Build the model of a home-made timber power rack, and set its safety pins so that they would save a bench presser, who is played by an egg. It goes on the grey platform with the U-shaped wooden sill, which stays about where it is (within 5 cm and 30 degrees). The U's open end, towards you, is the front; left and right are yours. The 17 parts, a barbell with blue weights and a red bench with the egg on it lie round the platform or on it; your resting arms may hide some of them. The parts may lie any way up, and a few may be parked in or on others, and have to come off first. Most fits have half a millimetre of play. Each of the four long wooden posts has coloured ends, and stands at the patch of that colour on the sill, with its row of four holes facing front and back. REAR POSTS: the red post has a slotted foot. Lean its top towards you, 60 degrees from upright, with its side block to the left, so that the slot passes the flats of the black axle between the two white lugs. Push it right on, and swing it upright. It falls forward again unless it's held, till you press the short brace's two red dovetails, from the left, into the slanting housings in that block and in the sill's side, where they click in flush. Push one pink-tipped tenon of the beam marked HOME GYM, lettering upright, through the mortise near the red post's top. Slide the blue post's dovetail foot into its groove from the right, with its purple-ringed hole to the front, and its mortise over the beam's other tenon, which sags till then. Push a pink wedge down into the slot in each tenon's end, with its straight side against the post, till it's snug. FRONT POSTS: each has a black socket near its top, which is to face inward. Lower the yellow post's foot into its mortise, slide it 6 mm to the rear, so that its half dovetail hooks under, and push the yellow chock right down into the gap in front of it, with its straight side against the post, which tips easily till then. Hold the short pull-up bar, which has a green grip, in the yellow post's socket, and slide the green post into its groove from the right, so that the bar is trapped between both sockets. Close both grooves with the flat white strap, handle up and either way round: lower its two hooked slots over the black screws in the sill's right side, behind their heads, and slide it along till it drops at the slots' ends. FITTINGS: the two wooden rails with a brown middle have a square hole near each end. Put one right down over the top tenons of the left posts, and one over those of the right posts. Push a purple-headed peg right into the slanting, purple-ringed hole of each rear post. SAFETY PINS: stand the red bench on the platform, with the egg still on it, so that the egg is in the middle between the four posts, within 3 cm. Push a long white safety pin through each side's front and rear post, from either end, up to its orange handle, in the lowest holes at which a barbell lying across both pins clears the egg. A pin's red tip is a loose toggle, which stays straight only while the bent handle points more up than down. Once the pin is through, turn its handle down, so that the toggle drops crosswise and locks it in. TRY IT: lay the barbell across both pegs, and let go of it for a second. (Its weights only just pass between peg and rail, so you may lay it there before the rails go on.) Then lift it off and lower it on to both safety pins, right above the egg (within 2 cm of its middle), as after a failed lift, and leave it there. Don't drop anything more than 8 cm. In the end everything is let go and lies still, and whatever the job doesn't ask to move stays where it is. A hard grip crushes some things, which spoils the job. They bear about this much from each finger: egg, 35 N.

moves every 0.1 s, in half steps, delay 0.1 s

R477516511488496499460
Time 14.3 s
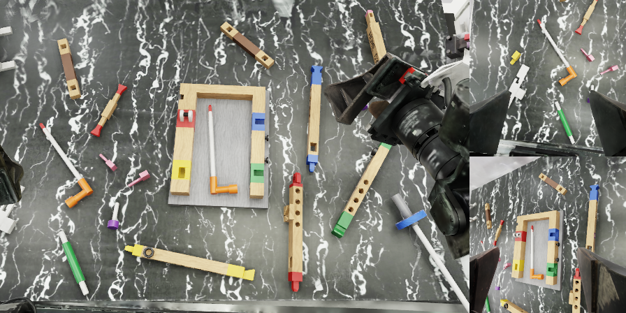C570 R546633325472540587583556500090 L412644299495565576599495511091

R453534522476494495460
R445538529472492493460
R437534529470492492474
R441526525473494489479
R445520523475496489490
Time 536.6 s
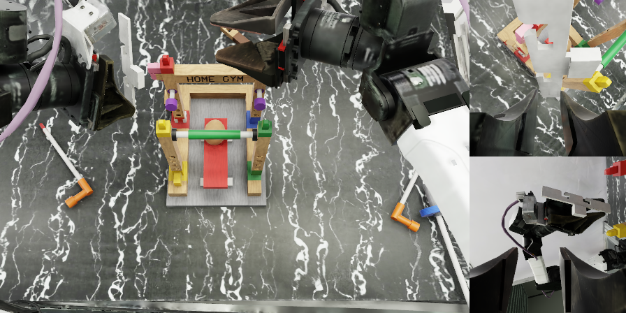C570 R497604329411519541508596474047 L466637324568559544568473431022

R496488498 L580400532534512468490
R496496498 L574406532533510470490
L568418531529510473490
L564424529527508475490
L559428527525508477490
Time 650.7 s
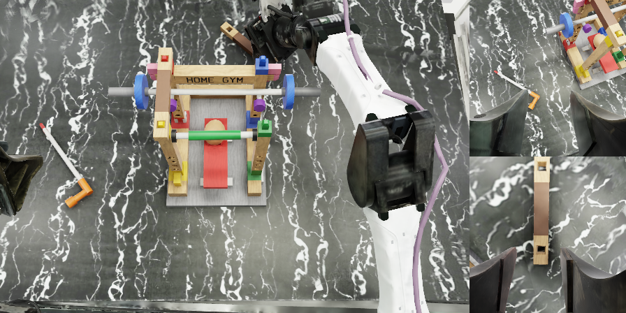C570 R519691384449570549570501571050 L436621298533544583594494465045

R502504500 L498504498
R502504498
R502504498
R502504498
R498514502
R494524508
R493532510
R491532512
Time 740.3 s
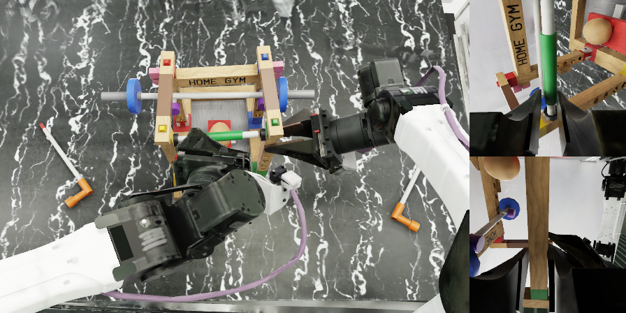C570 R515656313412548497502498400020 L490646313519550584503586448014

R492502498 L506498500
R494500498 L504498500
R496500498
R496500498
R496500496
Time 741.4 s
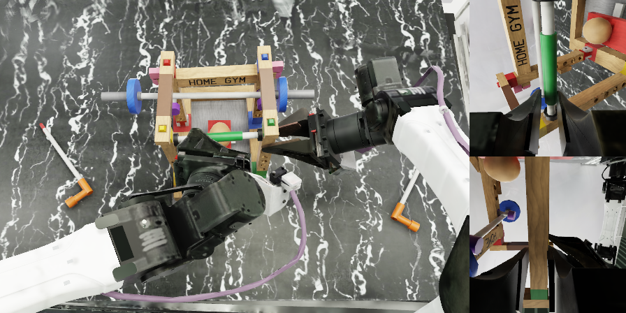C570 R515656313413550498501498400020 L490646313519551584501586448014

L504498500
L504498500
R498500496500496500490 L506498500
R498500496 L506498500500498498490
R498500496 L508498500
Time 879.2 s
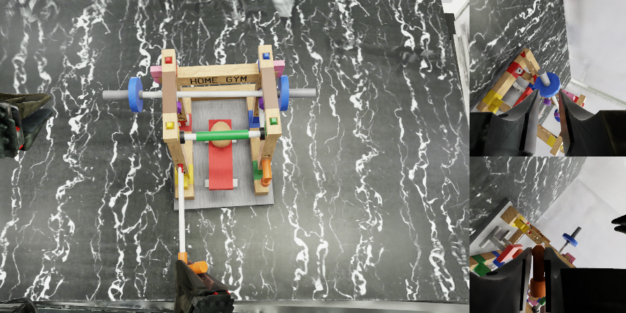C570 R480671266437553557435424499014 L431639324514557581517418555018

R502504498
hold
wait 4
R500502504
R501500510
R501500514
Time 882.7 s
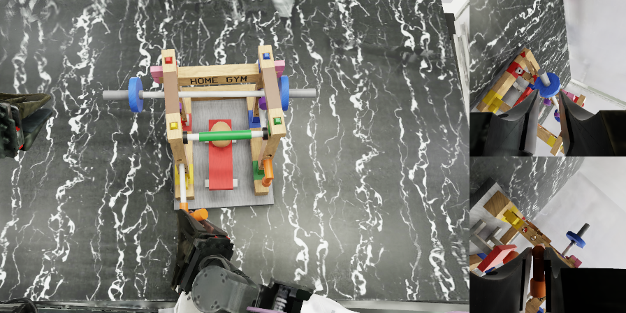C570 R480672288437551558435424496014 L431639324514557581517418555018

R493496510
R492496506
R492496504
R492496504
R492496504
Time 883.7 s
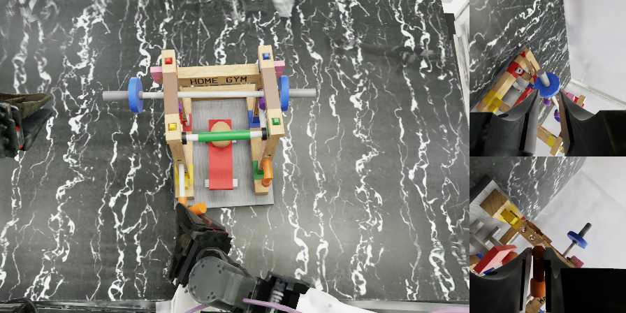C570 R479672290437552558435424498014 L431639324514557581517418555018

hold
hold
R498500504
R497500510500500502490
R497500512
R497500514
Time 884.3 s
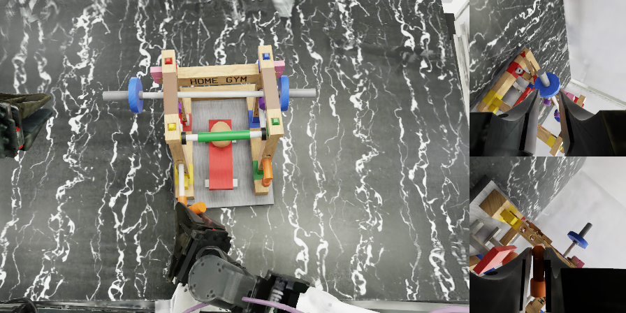C570 R479671290437552558435424499014 L431639324514557581517418555018

R497500512
R497500512
R497500512
R497502512
R499502510
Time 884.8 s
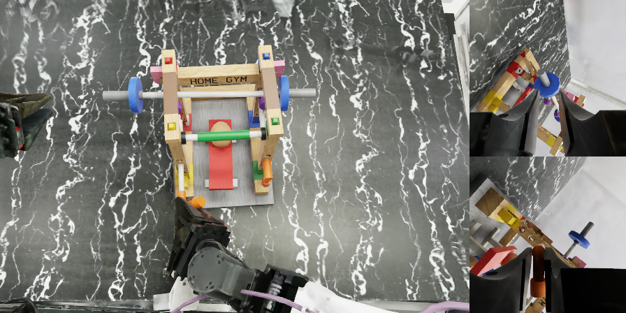C570 R479671292437552557436423500014 L431639324514557581517418555018

R500502508
R503500510502502498490
R505498512
R503500510
R502500508
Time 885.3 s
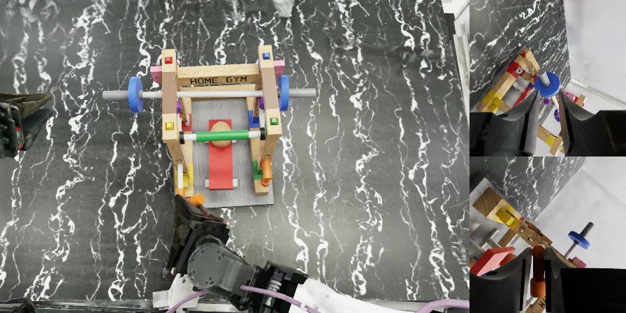C570 R478671293437552557436423500014 L431639324514557581517418555018

R502500506
R502500506
R504502506
R504502506
R502500506
R502500504
R502500504
hold
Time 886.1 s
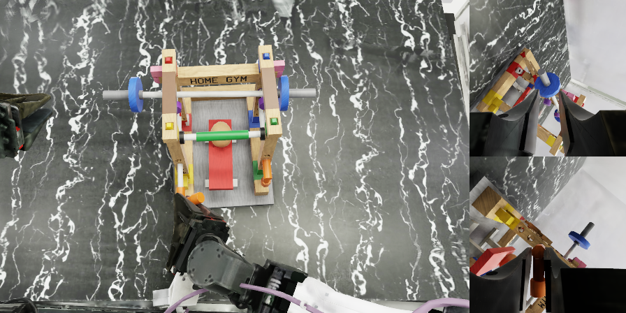C570 R478671294437553557436423500014 L431639324514557581517418555018

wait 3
R502500508502502500490
R503500514
R501498516
R499498518502502502490
R499496520
R501496520
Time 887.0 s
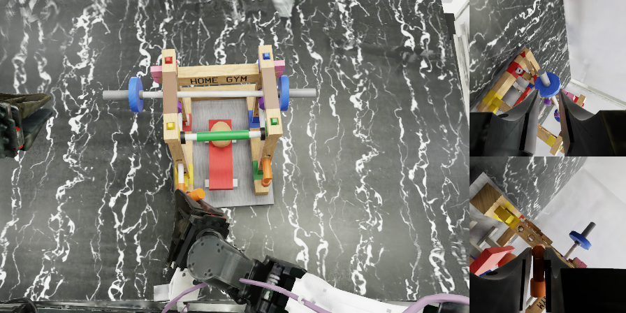C570 R478672296438552558435424499014 L431639324514557581517418555018

R501496514
R501496510
R500496506
R500496506
R500496504
R500496504
R500496504
R500496504
R500496502
R500496502
R500496502
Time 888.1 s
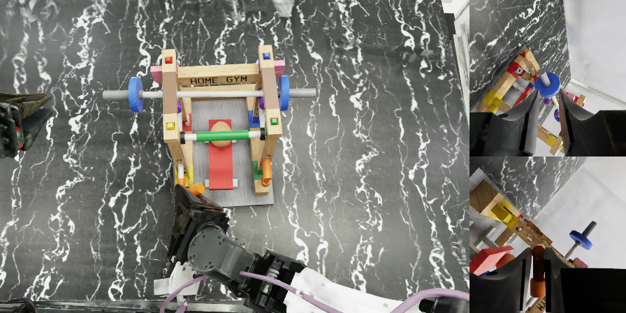C570 R478671298437552558436424499014 L431639324514557581517418555018

R502496502
R500496502
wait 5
R503496510
R503496520502502502490
R501496526
R501498528
R501500524
R501500522
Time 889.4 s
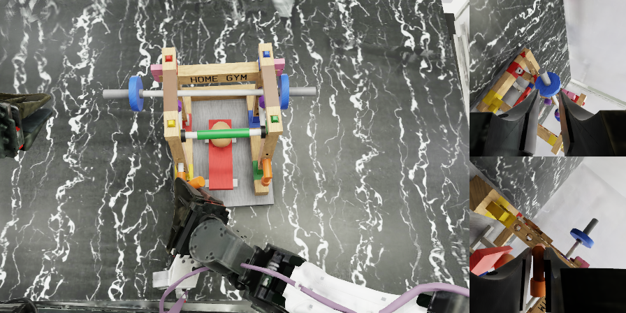C570 R478671301437551559437422500014 L431639324514557581517418555018

R501500522
R501498524
R501498520
R501498514
R501498510
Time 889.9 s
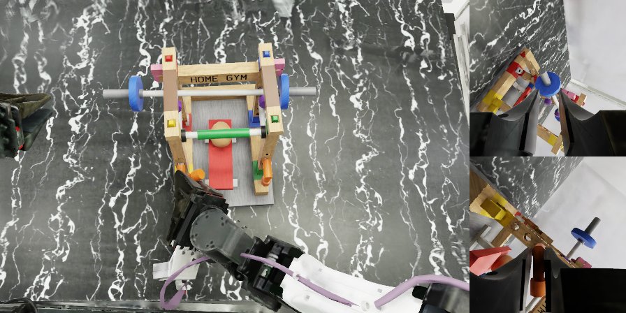C570 R478671304437551559437422500014 L431639324514557581517418555018

R502498508
R502498508
R502500506
R502498506
hold
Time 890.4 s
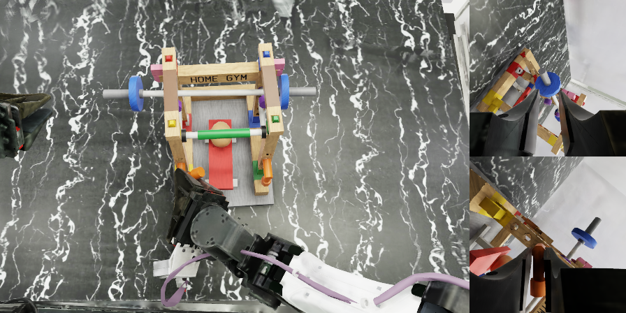C570 R478671304437551559437422500014 L431639324514557581517418555018

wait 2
R500498504503502510490
R500498504501504522490
R500498504502504532490
R500498502500502542490
R502496502498502548490
R502496502499500550490
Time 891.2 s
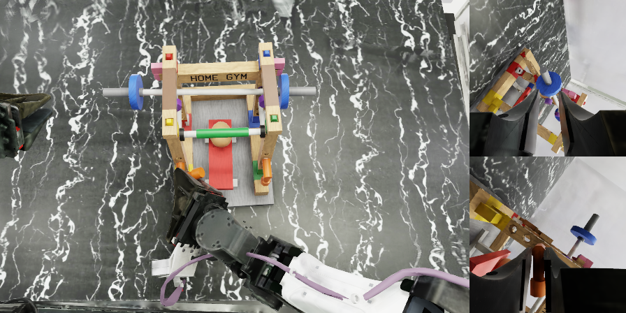C570 R478671305431541559449414500014 L431639324514557581517418555018

R502494502497500550490
R504494502497500550490
R504494502497500550490
R506492502497500550490
R506494502497500550490
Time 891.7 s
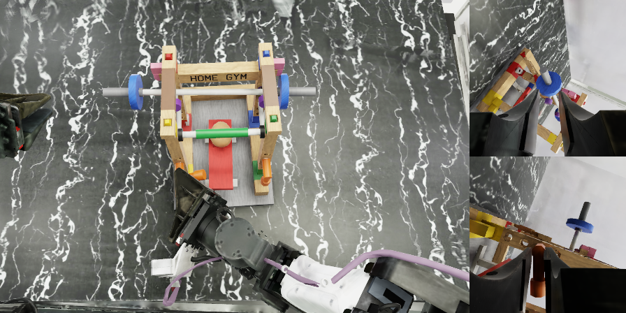C570 R477671305423524560471404501014 L431639324514557581517418555018

R508494500496500548490
R508494502496500536490
R510494499497498522490
R512496499497498512490
R510496499496500508490
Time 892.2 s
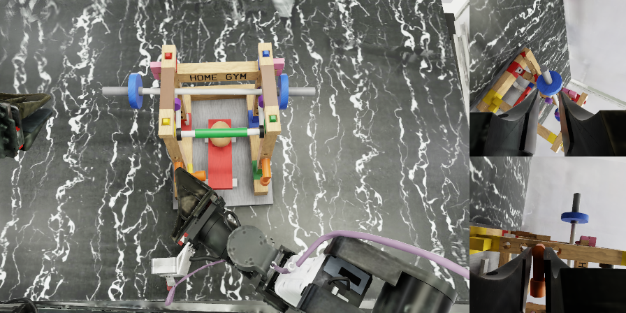C570 R477670305420511559488401502014 L431639324514557581517418555018

R510498499498500508490
R510498499498500508490
R510498499498500508490
R510496499498500506490
R510498499
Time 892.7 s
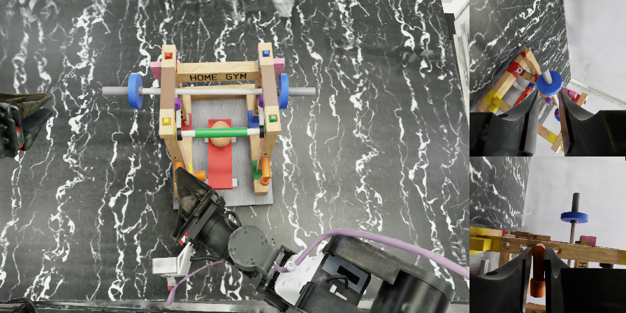C570 R477670305420510559489401502014 L431639324514557581517418555018

R510498499
R510498499
R510498499
R510498499
R504500500498500502517 L516510507490506491515
R500500498500500500517 L533518514479510481515
R500500498500500500515 L547526520469514472511
R489504483500492500500 L555522519464516466500
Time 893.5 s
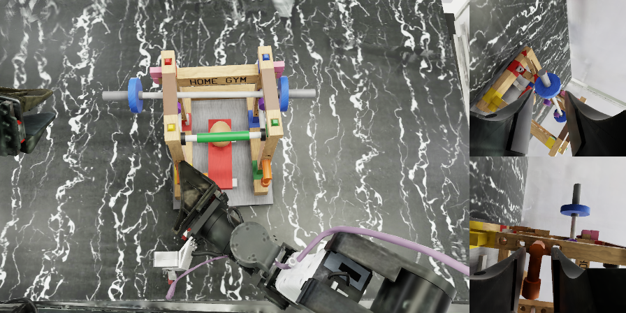C570 R479670308423509563490401502029 L433641326518562577514421560033

R483506475498488498500 L561520513462518464500
R483508473498488498500 L562512505462518462500
R495506480498488498500 L562508503462518460500
R507506486498488498500 L562512501458516458500
R520504491498488498500 L566522503458514460500
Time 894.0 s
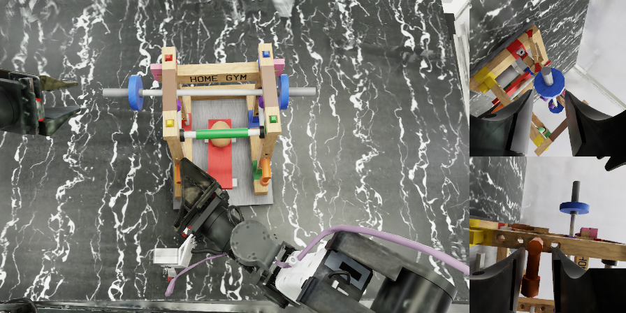C570 R479670309423509563490401501029 L440647332535573559505436576033

R530502496500490498500 L568528507460512462500
R542498498498492498500 L558518499470510469500
R548490500 L540504492481508479500
R545474476498492498500 L525486489491506484500
R529466444498484498500 L519478489497506488500
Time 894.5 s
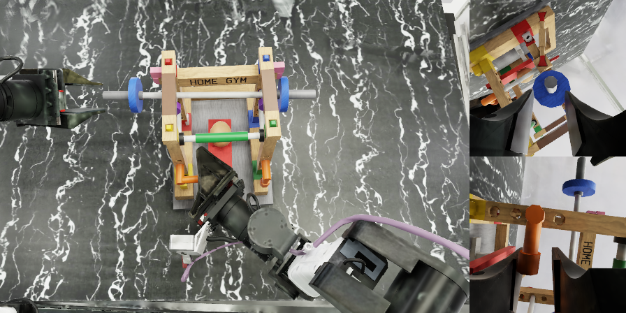C570 R488667314426508566491400501029 L447653334546576546500449586033

R536474424496478492500 L517482489497504490500
R548486419491476488500 L515484489498504492500
R554504421487476485500 L514486491498504494500
R558510425483474487500 L510488494498504496500
R556518423477470487500 L506492496
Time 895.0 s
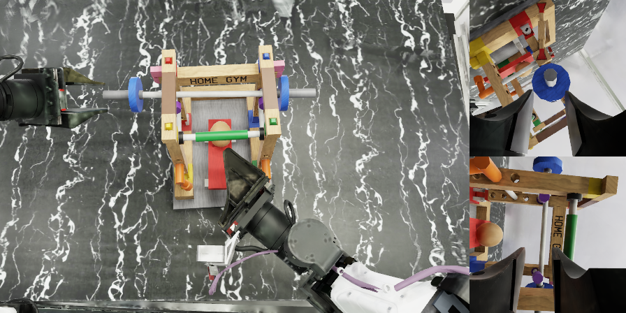C570 R500654307424503565494400498029 L449651333550575544500449586033

R550530425473468487500 L502498496
R553540439466472494500
R552552453456478500500
R550570465450482501500
R549576477446486503500
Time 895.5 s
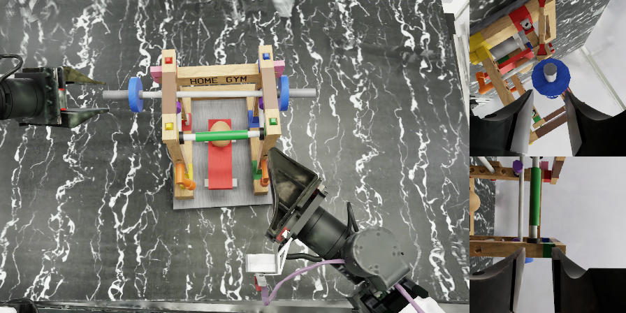C570 R517643304424501565500400500029 L449651332551575543500450587033

R549578487446490505500
R542578492448492505500
R532556502456492504500
R525528511468490506500
R523502525476492505500
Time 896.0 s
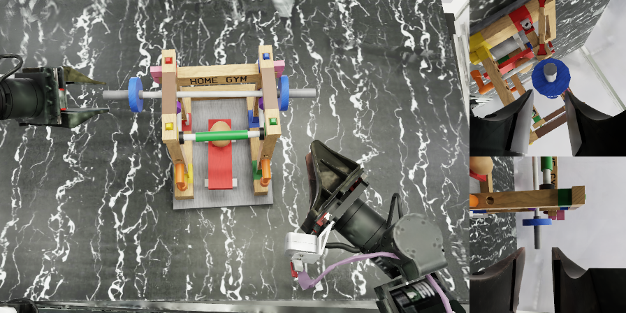C570 R532648309430510571504402518029 L449651332551575543500450587033

R507502514480488505500
R499516520482484501500
R498530530482482497500
R504536546482486495500
R494528530486484495500
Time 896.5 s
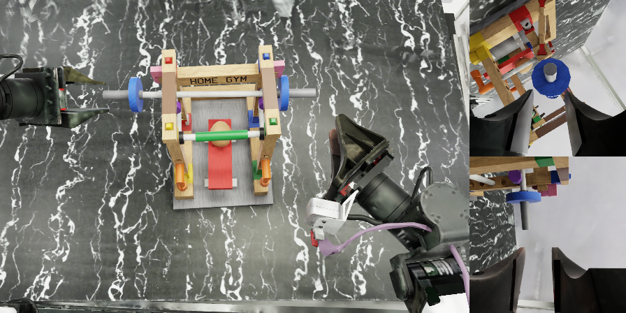C570 R541646320435514574506403523029 L449651332551575543500450587033

R477528521490480495500
R465516514496478496500
R463526520494480496500
R467528512494482496500
R462518504498482498500
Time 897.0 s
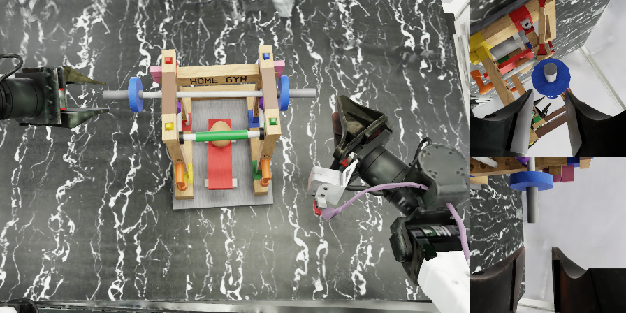C570 R542651328435520573502404528029 L449651332551575543500450587033

R458508500500482500500
R456506500500482500500
R456510500500484500500
R458510498500484500500
R460512500498486500500
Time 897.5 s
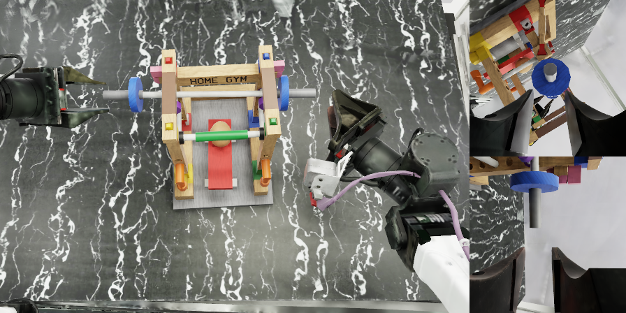C570 R540651331434520572501404528029 L449651332551575543500450587033

R462512500498486500500
R464508496498486500500
R465508490498486502500
R467506486498486502500
R467508486498486502500
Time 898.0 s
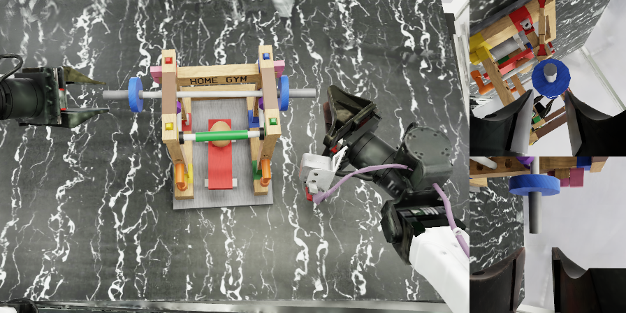C570 R539651333434520572501404527029 L449651332550575543500450587033

R467510484498486500500
R469512484496486500500
R473510485496488500500
R481510487496490500500
R488510491496492500500
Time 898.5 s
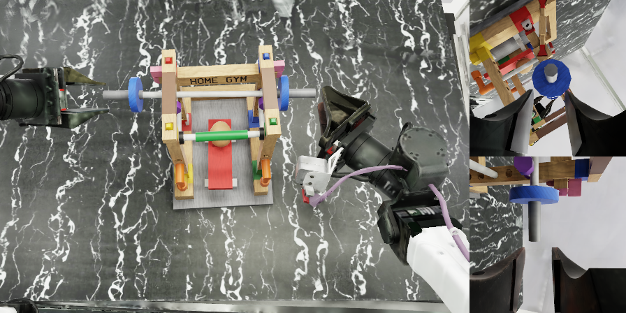C570 R536651332431520570500404527029 L449651332550575543500450587033

R492510492496494500500
R496510494
R498510496
R500510496
R502510498
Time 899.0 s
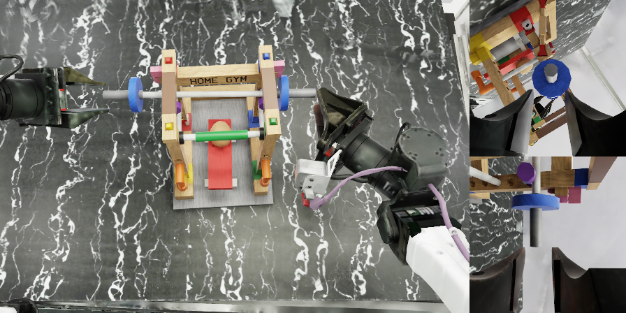C570 R535652331429520568499404527029 L449651332550575543500450587033

R502508498
R502506498
R502506498
R502504498
hold
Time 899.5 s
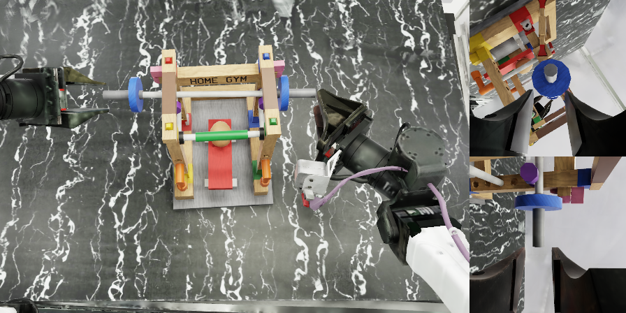C570 R535652331429521568499404528030 L449651332550575543500450587033

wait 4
R492504506500500500505 L506508506
R483506513500500500505 L510516509
R477506519 L515524513
R477500523 L515526517500500500500
R489482527508506502500 L509524518
R494470530512506501500 L507526518
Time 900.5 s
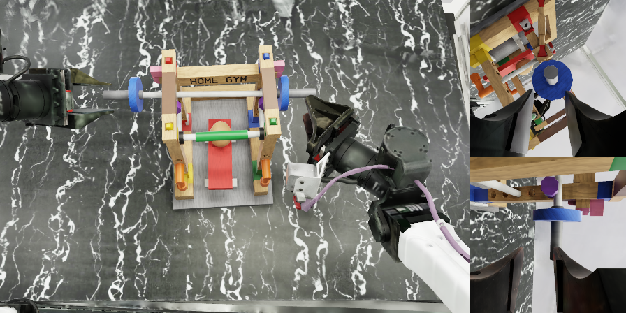C570 R531659331428525564497406534033 L451652333551574544501448585033

R494464532512508503500 L507528518
R494464532512506503500 L507528516
R492462534512506503500 L509528516
R492458536514506505500 L509528516
R492456536514506505500 L507528514
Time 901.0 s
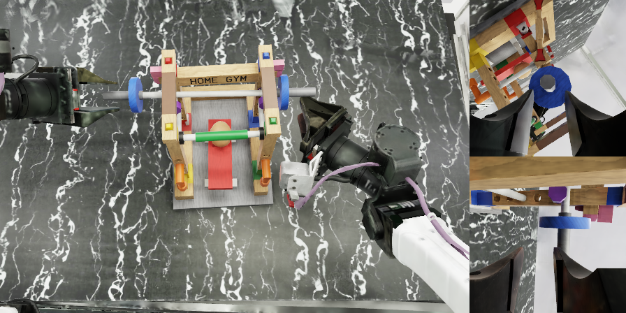C570 R529661333428526564496406534033 L453654335551573545501447585033

R496454532514506505500 L505524512
R499452528514506505500 L500520508
R501450526514506505500 L500518508
R501450526514506505500 L500518506
R501450526514506505500 L500518506
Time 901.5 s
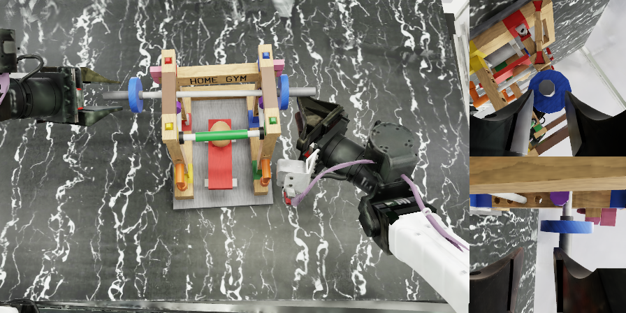C570 R529660333428526564497406534033 L453655336551574545501448585033

R501454524514506505500 L500516504
R501454522514504503500 L500510502
R501454518516504501500
R501454516518502501500
R501454516518502501500
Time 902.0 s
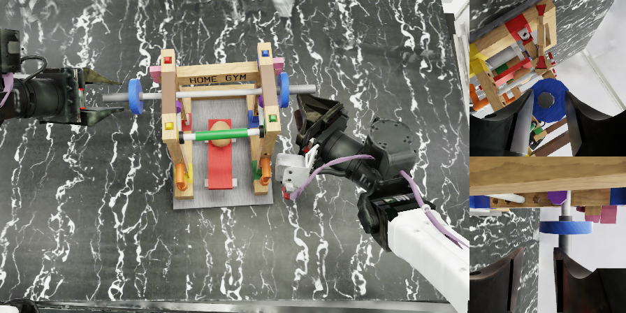C570 R529661334429527565499407537033 L453657336551575544500449586033

R501456514518502501500
R501456514518500501500
R499456512518500501500
R499458510518500501500
R497460510516498501500
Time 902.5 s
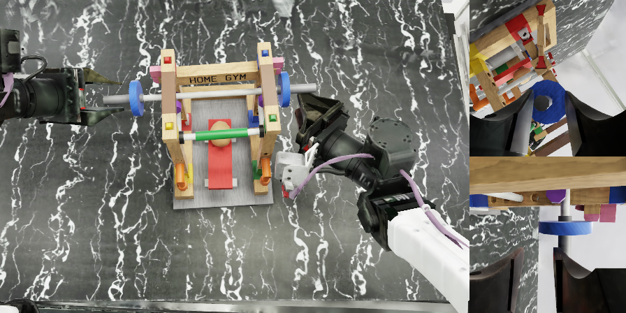C570 R529655337430522568499405530033 L453657336551575543500450586033

R498466506514498501500
R499532482490498499500
R500596470466496496500
R501610472462498494500
R503604474462498494500
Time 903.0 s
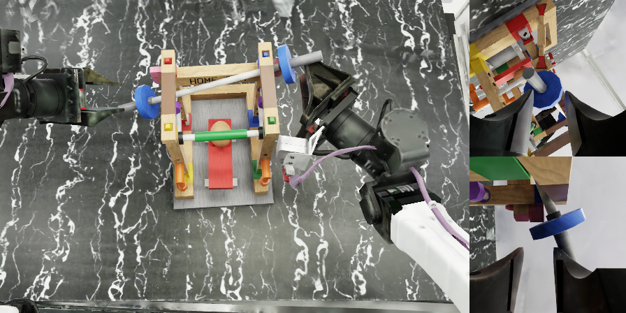C570 R529643339430509571501401514033 L453657336551575543500450586033

R499592478466498496500
R499574484472498495500
R499554488478498497500
R498540492482498499500
R498530496486498499500
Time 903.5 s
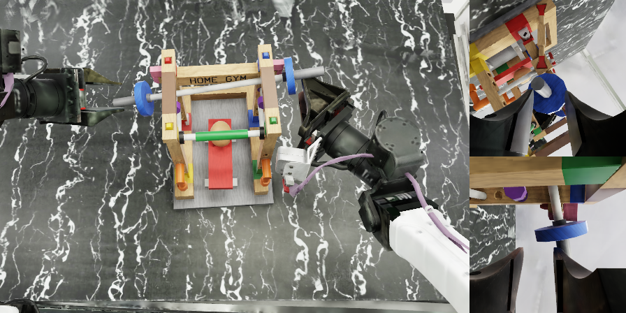C570 R529652337430518569499403524033 L453657336551575543500450586033

R498520498490498501500
R500512500494500500500
R500504500
R500496502
R500494502
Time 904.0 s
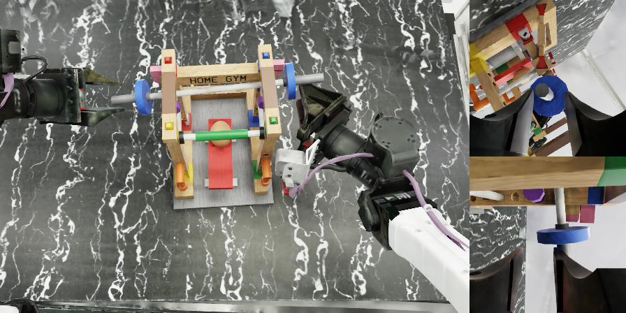C570 R529655336429522567499404529033 L453657336551575543500450586033

R500494502
R500494502
R500494502
R500494502
R500494502
R500494502
R500494502
R500494502502500500473 L500498500502500500473
R500494502502500500473 L500498500502500500473
